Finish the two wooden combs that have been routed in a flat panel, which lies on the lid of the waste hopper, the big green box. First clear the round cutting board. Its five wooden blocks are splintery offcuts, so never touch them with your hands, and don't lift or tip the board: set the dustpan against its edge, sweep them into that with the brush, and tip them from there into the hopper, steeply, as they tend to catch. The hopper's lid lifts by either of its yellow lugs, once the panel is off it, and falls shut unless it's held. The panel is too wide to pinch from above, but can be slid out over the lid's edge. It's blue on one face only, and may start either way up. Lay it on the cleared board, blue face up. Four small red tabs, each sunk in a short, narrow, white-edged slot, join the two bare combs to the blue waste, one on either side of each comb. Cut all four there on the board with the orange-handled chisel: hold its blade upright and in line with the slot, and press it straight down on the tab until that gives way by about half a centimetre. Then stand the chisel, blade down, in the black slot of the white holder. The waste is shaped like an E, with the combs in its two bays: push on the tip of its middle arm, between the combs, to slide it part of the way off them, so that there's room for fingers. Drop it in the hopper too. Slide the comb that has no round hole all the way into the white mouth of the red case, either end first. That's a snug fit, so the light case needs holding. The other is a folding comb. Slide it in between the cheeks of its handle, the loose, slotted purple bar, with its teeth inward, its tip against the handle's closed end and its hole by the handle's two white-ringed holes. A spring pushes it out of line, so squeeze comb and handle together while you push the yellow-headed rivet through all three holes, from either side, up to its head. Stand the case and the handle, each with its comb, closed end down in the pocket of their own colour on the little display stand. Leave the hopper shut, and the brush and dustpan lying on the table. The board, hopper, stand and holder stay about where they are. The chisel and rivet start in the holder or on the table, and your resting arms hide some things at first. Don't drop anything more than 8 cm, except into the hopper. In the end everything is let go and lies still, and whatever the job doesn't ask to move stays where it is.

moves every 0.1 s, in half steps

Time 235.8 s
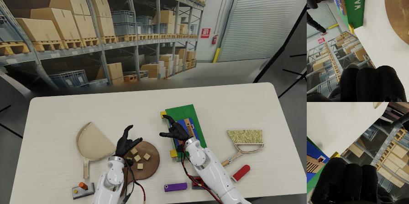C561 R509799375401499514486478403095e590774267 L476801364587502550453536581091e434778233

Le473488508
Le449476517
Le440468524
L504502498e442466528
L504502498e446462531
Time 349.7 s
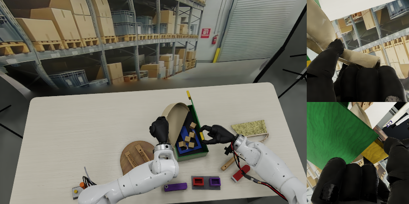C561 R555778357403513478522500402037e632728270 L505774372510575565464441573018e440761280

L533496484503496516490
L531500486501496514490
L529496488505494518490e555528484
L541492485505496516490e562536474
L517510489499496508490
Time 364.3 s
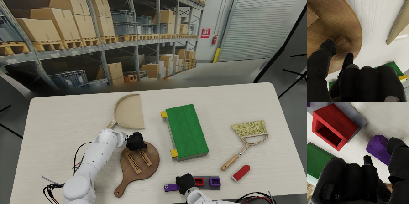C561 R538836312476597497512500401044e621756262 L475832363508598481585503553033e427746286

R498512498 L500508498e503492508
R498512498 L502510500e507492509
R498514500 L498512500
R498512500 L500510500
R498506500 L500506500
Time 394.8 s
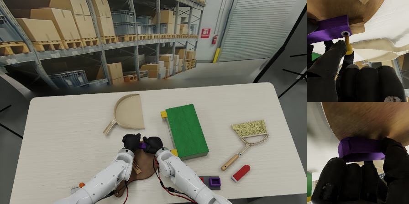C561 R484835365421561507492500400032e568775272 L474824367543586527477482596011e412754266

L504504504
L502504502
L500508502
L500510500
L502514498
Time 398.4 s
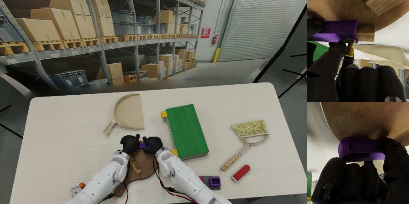C561 R484835365421561506492500400032e567775272 L475828368565571528476484596009e415758263

L488514495
L488514495
L490514495
L490514495
L488514495
L489514491
L487514489
L487516487
L485516487
L487518489
L487520489
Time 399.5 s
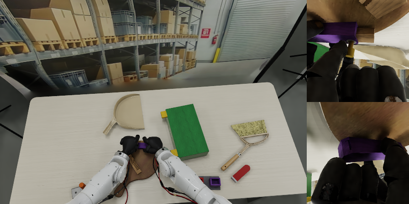C561 R484835365421561506492500400032e567775272 L475828367565571528476483596008e414759262

L489522489
L489526489
L489526489494500504495
L487524489494500504495
L487522489494498504496
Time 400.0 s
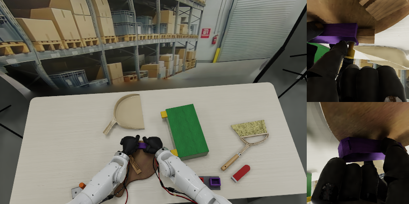C561 R484835365421561506492500400032e567775272 L475828367565570528477483596008e415759262

L487522491494498504496
L487522491494498504496
L487520489494498504496
L487520489496498504496
L487520491496498504496
R502500500500500500514 L487520491494498504496
L487520491494498504496
L487520491494498504496
R498496502500500500493 L487520491
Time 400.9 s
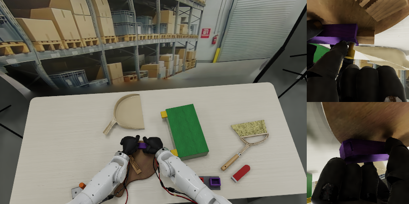C561 R485836365421561506492500400038e568775272 L475829367565571528477483596008e415759262

R498496502500500500491 L487520491
L487520491
L487520491
L487518491
L487518491
L487520491
L487520491
L488516493
L488512495
L490510497
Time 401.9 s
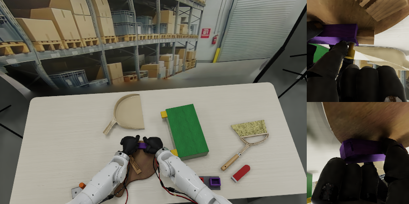C561 R485836365421562506492500400033e568775272 L475829367565571528477484596008e415759262

L492506499
L490508499
L490508497
L492508497
L492508497
L492508497
L490508497
L490508497
L492508497
L492502497500500500536
L494496500500500500536
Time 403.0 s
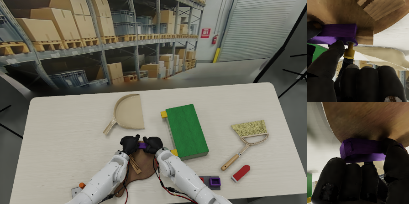C561 R485836365421562506492500400033e568775272 L474829367564572527477484596025e414758262

L492490499500500500521
L494484500
L488474503498500504500
L486464507495500508500
L489464511489502513500
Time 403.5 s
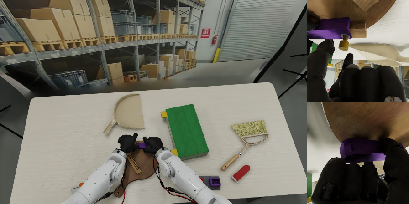C561 R485836365421562506492500400033e568775272 L471825367560576524477487597037e411755263

L493472514485504521500
L493480518482506527500
L493488518482506527500
L499490514491504517500
L497496512491502515500
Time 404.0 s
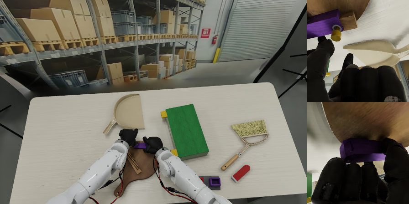C561 R485836365421562506492500400033e568775272 L469822371544589511482497598037e411749270

L491506509487502519500
L495500512491502515500
L495502510491502513500
L493508508491502513500
L498504506495502508500
